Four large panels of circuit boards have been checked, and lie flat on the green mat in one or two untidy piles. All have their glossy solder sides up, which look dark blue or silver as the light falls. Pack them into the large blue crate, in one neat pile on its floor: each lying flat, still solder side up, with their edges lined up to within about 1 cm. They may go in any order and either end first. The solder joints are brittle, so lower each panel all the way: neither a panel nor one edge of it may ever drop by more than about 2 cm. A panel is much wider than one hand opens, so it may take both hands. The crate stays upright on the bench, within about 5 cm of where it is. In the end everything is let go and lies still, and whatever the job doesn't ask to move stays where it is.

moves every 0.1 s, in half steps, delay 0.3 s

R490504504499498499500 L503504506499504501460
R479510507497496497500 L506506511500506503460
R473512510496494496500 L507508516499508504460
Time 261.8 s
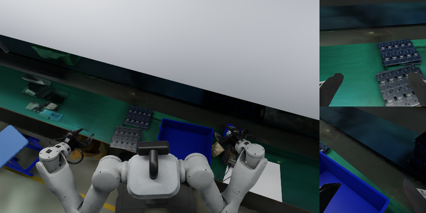C561 R594751346467557575591499541082e583756239 L397751338531558575592500462083e412753231

R473512510496494496500e516468479 L506508517499508504460e475464489
R473512510497494494500e520460475 L506508517499508504469e472456483
R472518506494492494500 L507516510496508504485
R472516508496492496500 L507514513497508503500
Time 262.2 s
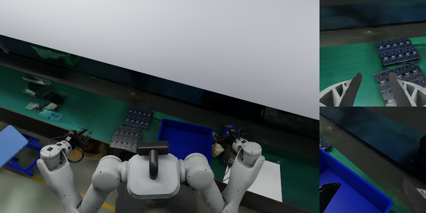C561 R591752348466558574590498543082e583755239 L398752340533559574591502458030e410752232

R473514510496494496500 L506510514497508503500
R473512510496494496500e517478494 L506510514499508504500e476472501
R472512508496494496500e520476494 L507508516499508504500e476470498
R472516506494492494500 L507514513497510503500
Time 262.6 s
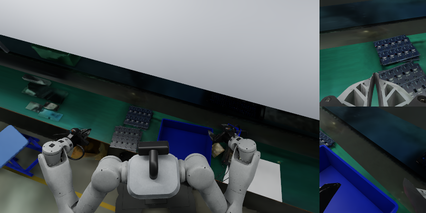C561 R585755349464561571588496547082e586751236 L399754343536561571588503453005e405746231

R470514507496492496500 L506512514499510504500
R473512510496494496500 L506510514499508504500
R473512510496494496500 L507508516499508504500
R473512510496494496500 L507508516499508504500
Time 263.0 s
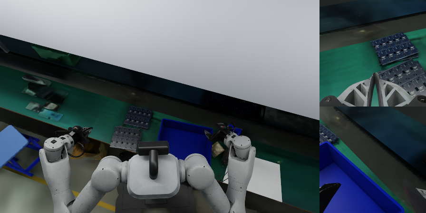C561 R580757351463564567586495551082e589748236 L401756346538562568585505447005e401742232

R473512510496494496500 L507508516499508504500
R473512510497494494500e520480506 L506508517500508503500
R473512510497494494500e523478506 L506508517500508503500
R472514506496492496500 L506508517499508504500e480480511
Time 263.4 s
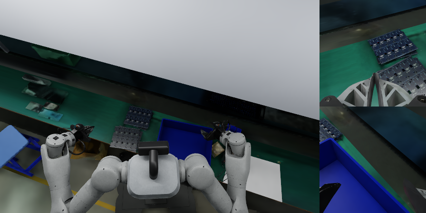C561 R575759353463567564583494555082e592746238 L402757349540564565582507443005e397741234

R470512507496492499500 L506508517499508504500e479480513
R472512508497494497500 L507512513499508504500
R472510508496494496500 L507512513499508504500
R472510508496494496500e527476519 L506510514499508504500
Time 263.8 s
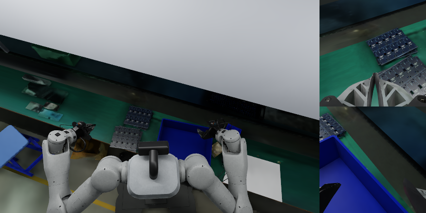C561 R570762355463570561581492558082e596743241 L403759352542565563578509438005e394739237

R473510510497494494500e528474517 L506508517499508504500
R472516506496492496500 L506508517499508504500
R470514507496492496500 L506508517499508504500
R472512508496494496500 L506510517501508504500
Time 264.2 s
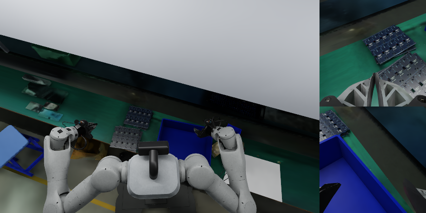C561 R565763357463572558579491561082e600741245 L405761355544567559574510434005e391736240

R470510507496494496500 L507510516501508504500
R470510507497494497500e527472527 L507510516499508504500
R472510508497494497500e528466528 L506508517499508504500
R475514506494492494500 L506508517499508504500
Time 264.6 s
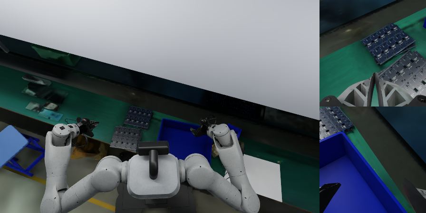C561 R560766359463575554575491565082e605739250 L406763358546569557570512429005e388734244

R473514507496492496500 L507508516499508504500
R475512508496494496500 L507508516500508506500
R473512507496496496500 L506510517501508504500
R473510510496494496500e522464540 L506510517500508503500
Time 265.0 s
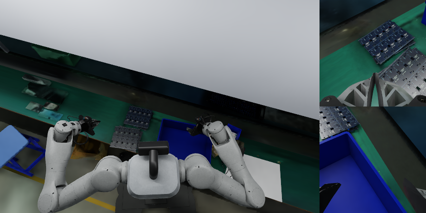C561 R554768361462577551572490569082e609734256 L408765361547571553565513425005e385732248

R473510507496494496500e524456541 L507510516499508504500
R477512508496494496500 L507508516499508504500
R475514506496494496500 L507508516499508504500
R476512510496494496500 L506510517500508506500
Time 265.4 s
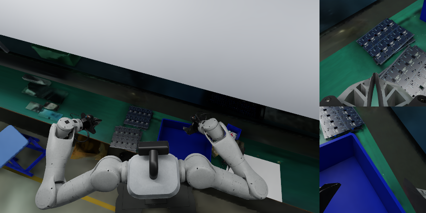C561 R548770363463580548569490571082e613730264 L409767364548572550560515422005e382729252

R475510508496494496500e514450548 L507510516500508506500
R476510510497494494500e513442550 L507510516499508504500
R477512508497494494500 L506510517499508504500
R477512508496494496500 L506510517499506504500
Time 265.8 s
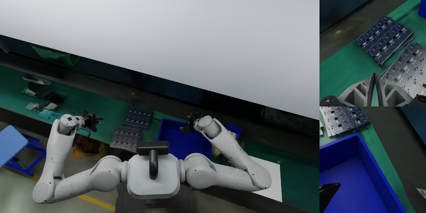C561 R543772364463582544566490575082e616722273 L411769367548574547555516418005e380725257

R477512508496494496500 L507510516500508506500
R477512508497494494500 L507510516500508506500
R477512508497494494500 L507510516499508504500
R476512507494494494500 L507510516499508504500
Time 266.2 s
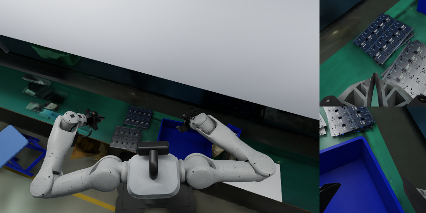C561 R537774366463584540562490578082e617711283 L412771370548576544550517415005e378721262

R477512508494496494500 L506512517500508506500
R477510511497496494500 L506512517500508506500
R476510510497494494500 L506512514499506504500
R476510510497494494500 L506514514499506504500
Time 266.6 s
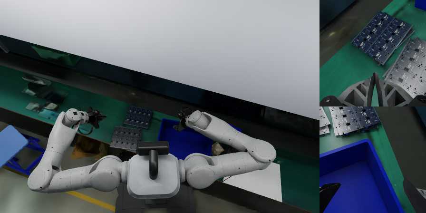C561 R531776368465586536558490581082e615698296 L414774374548577541544519412005e376715268

R474510511499494496500 L506516514499508507500
R474510511497494497500 L506516514499508507500
R476510510496494496500e467468544 L507516513497508506500
R474508511496496496500e464468544 L506518511497508506500
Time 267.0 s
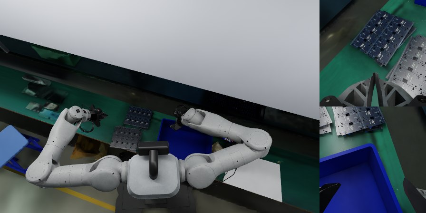C561 R527778369466588533555490583082e610691305 L415775377548579539540520411005e376710273

R477510511497496494500 L504516513497508506500
R476510513497494494500 L506518511497508506500
R474510511496494496500 L507520513499506507500
R473508513497494497500 L507520513499506507500
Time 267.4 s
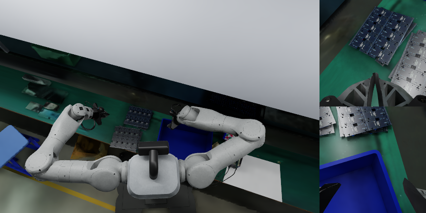C561 R521780371468590529551490586082e603686315 L417778380547581535533521408005e376703281

R474508514497494497500 L507518513499508504500
R474510511496494496500 L507518513499508504500
R474510511496496496500 L507520513497508506500
R474510511496496496500 L507518513499508507500
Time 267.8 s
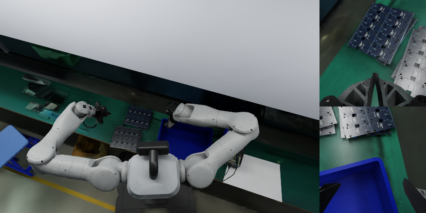C561 R517782373469592526547491588082e598683321 L418781383546583533529522407005e378699287

R474510511497494497500 L506516514499506507500
R476510513497494497500 L507518513499506504500
R477512517496494496500 L508518514500508506500
R479512518497494494500 L507520513499508507500
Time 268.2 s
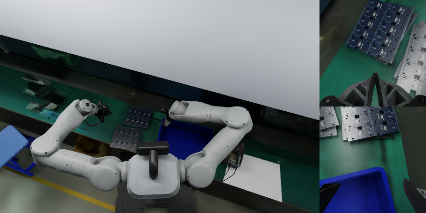C561 R511783376471593523544492590082e591682328 L420784385544585530523522405005e380696294

R479512518497494494500 L508520514499508507500
R479512515496494496500 L508520514497506506500
R479512518497496497500 L510520513499506504500
R477512517499496496500e459496521 L508520514500508506500
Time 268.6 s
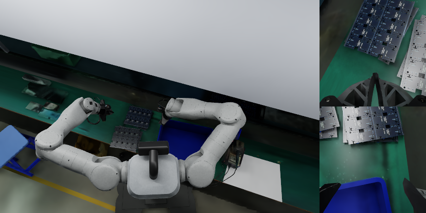C561 R506786379473595518539493592082e583682333 L421788388542587527516522404005e383694301

R479512515497494494500e456494521 L507520513499508507500
R483518514496494496500 L508520514499506507500
R489522517496496496500 L510522513499506507500
R487526513496494496500 L510522513499508507500
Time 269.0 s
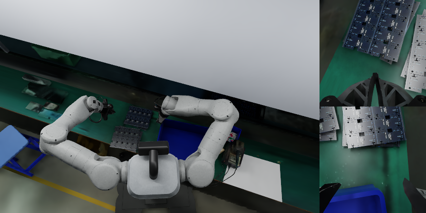C561 R502788381475596516535494593082e577682337 L423791391540588524511522403005e385694307

R487524515497494494500 L510522513500508506500
R489524514497496494500 L508522514500506506500
R489524514497496494500 L508524511497506506500
R487526513496494496500 L510522513497508506500
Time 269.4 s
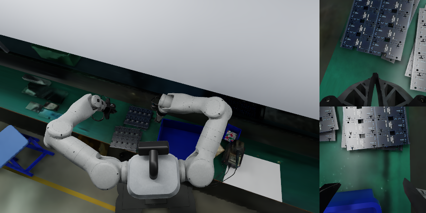C561 R499792384477597512531495595082e570684341 L425795393537590522506521402005e389694313

R487524513496494496500e456504513 L510522513499508507500
R490526513497496497500e459504510 L508524511499506507500e530496533
R494526511499496496500 L508524511499506507500e531496534
R494528511499496496500 L506524511499506507500
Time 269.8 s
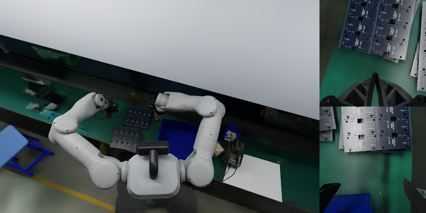C561 R496796387480598509527497596082e563686344 L426799396534592519500520402005e393695318

R491528508497496497500 L510522513499506507500
R493528510496496496500 L510526510497506506500
R493530510497496494500 L511524511497506506500
R491530511499496496500 L508526511499506507500e534504528
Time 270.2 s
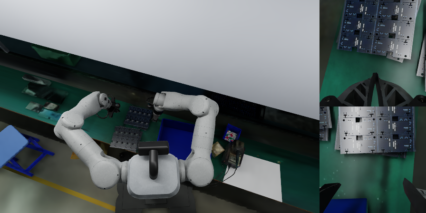C561 R494801389482598507524498597082e556688346 L428804399531594517496520402005e398695324

R494528508497496497500e460510505 L510524510499506507500e535502530
R497518506e467500501 L503516506499504504500
R500514508 L503514506500504503500
R496516510 L503518506499504504500
